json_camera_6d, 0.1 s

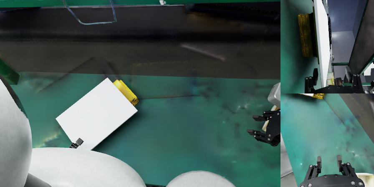R 301 82 655, -49 3 87, 49 -82 30, 35. L -195 176 848, 62 -72 32, -10 -47 -87, 63. Camera 873, -17 -43 -89
{"right": {"position": [0.301, 0.082, 0.655], "rotation": [-0.722, -0.576, -0.383, 0.491, -0.817, 0.302], "gripper": 0.035}, "left": {"position": [-0.195, 0.176, 0.848], "rotation": [-0.777, -0.512, 0.366, -0.100, -0.474, -0.875], "gripper": 0.063}}

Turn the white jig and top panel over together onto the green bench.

{"right": {"position": [0.301, 0.082, 0.655], "rotation": [-0.723, -0.575, -0.382, 0.490, -0.817, 0.303], "gripper": 0.036}, "left": {"position": [-0.207, 0.163, 0.857], "rotation": [-0.776, -0.512, 0.369, -0.102, -0.475, -0.874], "gripper": 0.064}}
